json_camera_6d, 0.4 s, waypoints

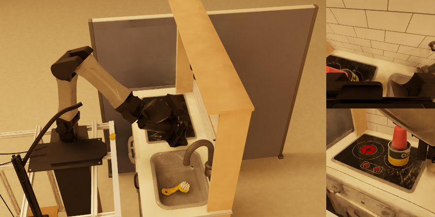R 65 107 1356, 80 17 57, 38 59 -71, 66. Camera 1074, 0 -76 -65
{"arm": {"position": [0.065, 0.107, 1.356], "rotation": [0.456, -0.789, -0.412, 0.382, 0.592, -0.710], "gripper": 0.066}}

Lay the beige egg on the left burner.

{"arm": {"position": [0.057, 0.121, 1.370], "rotation": [0.479, -0.773, -0.416, 0.380, 0.610, -0.695], "gripper": 0.066}}
